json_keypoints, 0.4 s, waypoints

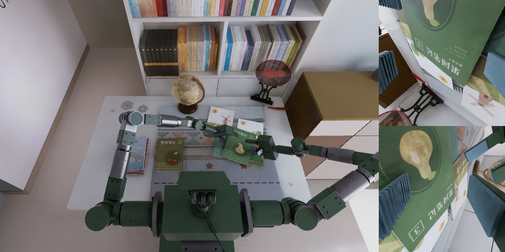R 431 -306 73, 46 71 -54, 31 44 84, 56. L 487 -200 88, 19 -70 -69, 27 71 -65, 86. Camera -191 36 1191, 56 1 -83, 0 -100 -1
{"right": {"points": [376.2, -391.4, 137.8, 419.3, -323.0, 41.3, 442.5, -289.5, 105.4]}, "left": {"points": [464.1, -115.9, 170.1, 501.3, -162.3, 53.1, 473.0, -237.6, 122.1]}}

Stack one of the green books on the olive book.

{"right": {"points": [376.2, -391.4, 137.8, 419.7, -322.7, 42.0, 442.2, -289.8, 104.7]}, "left": {"points": [464.0, -119.0, 165.5, 501.0, -165.8, 48.9, 472.0, -240.5, 117.2]}}
